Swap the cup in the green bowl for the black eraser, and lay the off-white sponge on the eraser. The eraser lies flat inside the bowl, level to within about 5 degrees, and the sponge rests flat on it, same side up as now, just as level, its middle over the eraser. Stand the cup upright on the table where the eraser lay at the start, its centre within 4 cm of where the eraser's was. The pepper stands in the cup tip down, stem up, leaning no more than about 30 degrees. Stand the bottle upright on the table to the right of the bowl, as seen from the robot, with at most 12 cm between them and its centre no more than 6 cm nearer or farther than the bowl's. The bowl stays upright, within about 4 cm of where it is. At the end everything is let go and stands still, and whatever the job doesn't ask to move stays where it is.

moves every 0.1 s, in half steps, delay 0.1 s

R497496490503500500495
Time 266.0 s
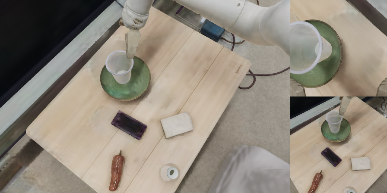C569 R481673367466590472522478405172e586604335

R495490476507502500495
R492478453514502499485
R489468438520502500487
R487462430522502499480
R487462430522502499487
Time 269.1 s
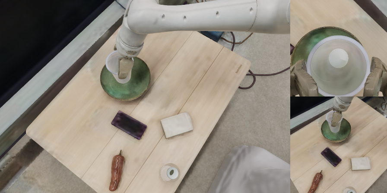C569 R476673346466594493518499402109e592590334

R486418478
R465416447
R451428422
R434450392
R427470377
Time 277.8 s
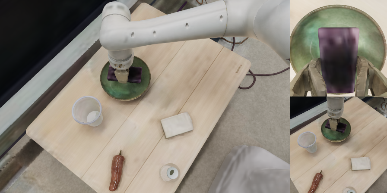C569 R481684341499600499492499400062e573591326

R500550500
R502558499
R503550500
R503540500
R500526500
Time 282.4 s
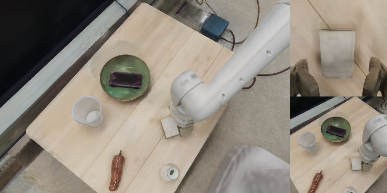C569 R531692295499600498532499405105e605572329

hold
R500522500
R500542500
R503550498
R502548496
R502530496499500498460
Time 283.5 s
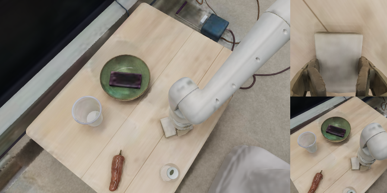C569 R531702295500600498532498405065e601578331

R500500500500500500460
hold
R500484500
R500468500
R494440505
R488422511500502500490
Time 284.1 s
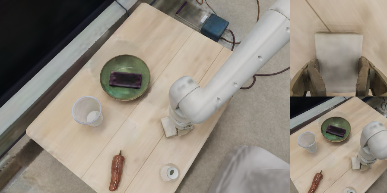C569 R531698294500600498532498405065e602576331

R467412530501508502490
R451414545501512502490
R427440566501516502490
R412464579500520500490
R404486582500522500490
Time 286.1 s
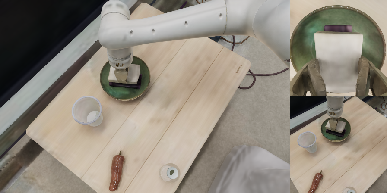C569 R481683342500600498492498400065e572590326

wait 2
R499516498
R500534497500502500490
R503544498
R504542499
R504534502
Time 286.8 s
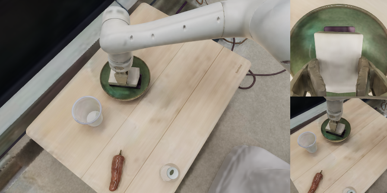C569 R480689341499600498492498400065e571592326

R504526502
R502514503
R502506503
R502504503
hold
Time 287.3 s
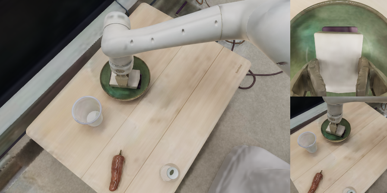C569 R480693341500600498492498400065e570594326

hold
R501500502501500502530
R501500502501500502530
R500498500500500500524
R499496498500500500505
hold
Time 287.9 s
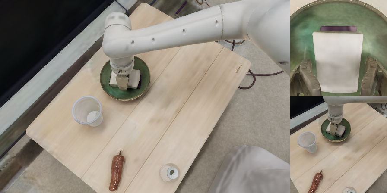C569 R481693341499600499492499400093e571594327

hold
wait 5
R500484500
R500468500
R500446493497496502500
R502434486496492505500
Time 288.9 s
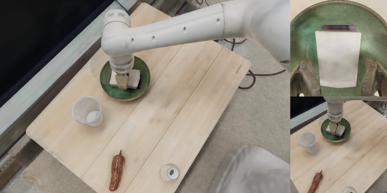C569 R481689341500600498492498400093e573591327

R511448462491480514500
R519466438486466521500
R530480410478452527494
R531482391474442532494
R525486381472436536492
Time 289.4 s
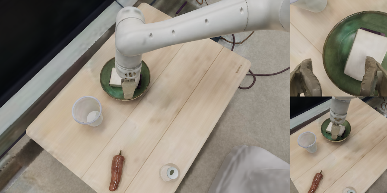C569 R484679323485597483526487404090e584585330

R518488378471434537495
R505492374469434536493
R492494373469436536495
R476494373468436537493
R467494377469436536500
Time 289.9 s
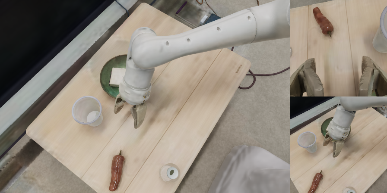C569 R485676290477581447581486443079e592595334

R464508387475444529495
R463520395478454524500
R473546425484470515500
R481568444489482508500
R491564469494492502500
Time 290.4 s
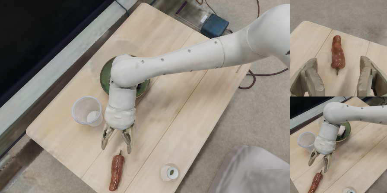C569 R478680267487565425599500483073e579613332

R497552482
R498528497
R498514501
R498504504
R500504503
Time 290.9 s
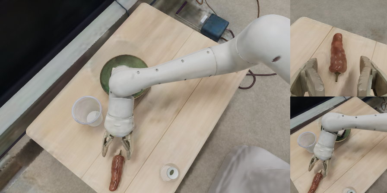C569 R477688263488563424599500485073e575619330

R500504503
R500504503
R500504503
R500504503
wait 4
R499512498
R499526496
R498542491
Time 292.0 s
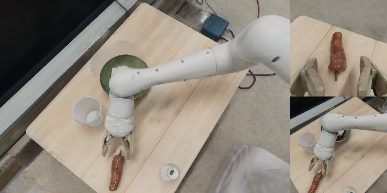C569 R477690263488564424599501485073e575620330

R498550487
R499544486
R502534489
R499518496502500499460
R500506497502500499460
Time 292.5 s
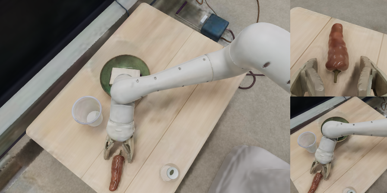C569 R477700261488564424599500485066e573626330

R498498497500500500460
R499498498500500500460
R500498497500500500465
R500498497500500500465
R500498497500500500465
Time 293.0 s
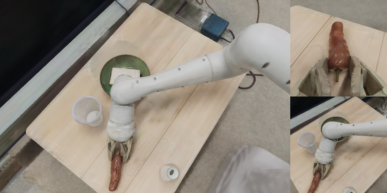C569 R477700261488564424599500484036e573625329

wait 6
R498482501
R498468501501498502490
R491438512510484513490
R484418522516472521490
R465406539529452538490
R456408551539434551490
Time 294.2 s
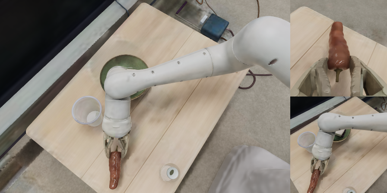C569 R475688265492570429599513501036e571616328

R450408553541430554490
R450408553543430553490
R453408553543430553490
R453406553543430553490
R452408556543432553490
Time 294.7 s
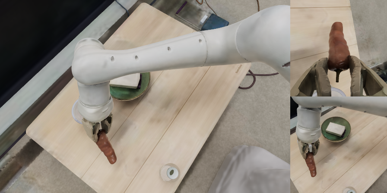C569 R465667280491589455560541568036e564597320

R452408556543432553490
R455408557543432553490e522424489
R457410555541430551490e530432493
R463420553538438547490
R466434548533446543490
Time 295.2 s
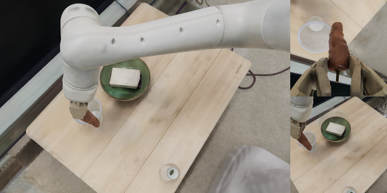C569 R453645294468592477487520597036e568580317

R477474540524462532490
R486506528516474521490
R494530512509486508490
R499538506
R500526500
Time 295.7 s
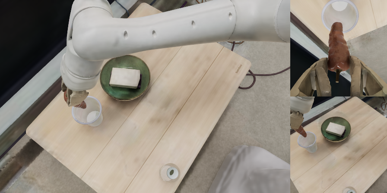C569 R448642301454587481459498591036e573578319

R502512503
R502502503
R501502502
hold
hold
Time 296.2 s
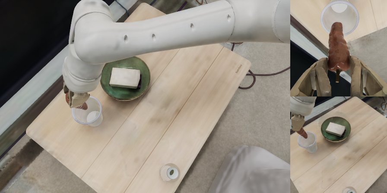C569 R448644301454587481459498591036e573580320

R498518501
R498536501
R501572502
R502598503
R505610504
R507606502500498500490
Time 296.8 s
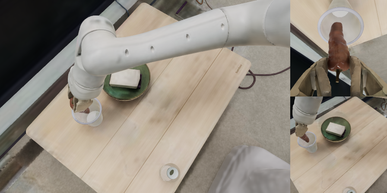C569 R448659301454587481459497591036e572585322

R504584502
R505566504
R502544503
R503534500
R501518502
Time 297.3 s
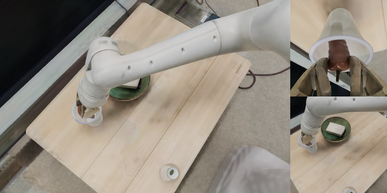C569 R448675301453586481458497591036e570593324

R501510502
hold
hold
hold
hold
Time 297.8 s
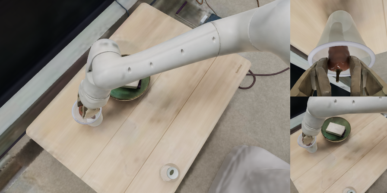C569 R448677301454587481458497591036e570594324

R500498500500500500514
R500498500500500500512
R500498500500500500510
hold
hold
hold
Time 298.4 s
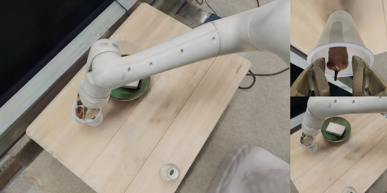C569 R448677301454587481458497591046e570594324

hold
R504484502500500497505
R507468502502500496505
R508456504510500480540
R511456504517502462540
R498468494518500461540
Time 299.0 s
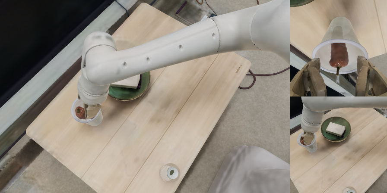C569 R451671304465592486459498591073e567591321

R495486486517498462540
R495500486509498478540
R491504484502498496526
R499504498500500500510
hold
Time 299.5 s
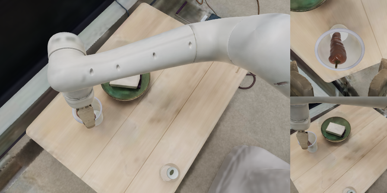C569 R451668303484598494458498591135e554589311

hold
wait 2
R501514502
R501524502
R502538503
R504546502
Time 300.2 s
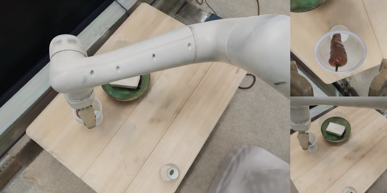C569 R451671303484598494458498591137e554590311

R504542502
R504532502
R502518503500500500494e497494500
R501508502500500500494e498490497
R500498500503500500488
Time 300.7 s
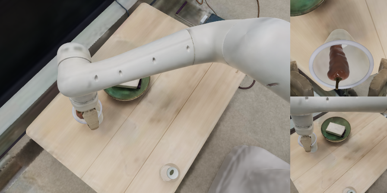C569 R452679303484598494458499591135e554592312

R498498494500498500488
R499500496500498500488
R499500498500500500488
R500500497500500500488
R500500497500500500488
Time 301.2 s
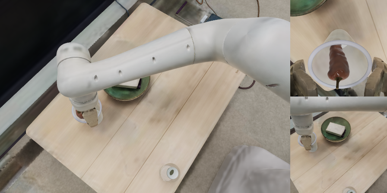C569 R452678304484599494458498591112e554591312

R499500498500500500488
R499500498500500500488
R500500497500500500494
R500486497500500500494
R502470496500500500494
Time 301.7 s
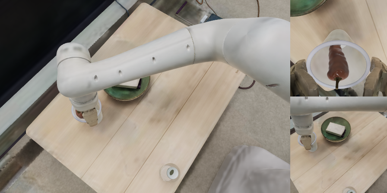C569 R452678304484599495458498591109e554591312

R517456492500498500504
R533450487
R569462485
R596476480
R615484483
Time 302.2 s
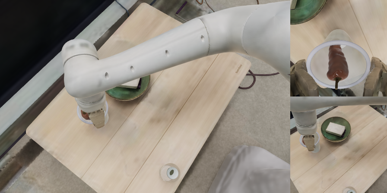C569 R462670300485599494457499590109e562583315

R620484482
R598494486
R574502492
R541516494
R517524500
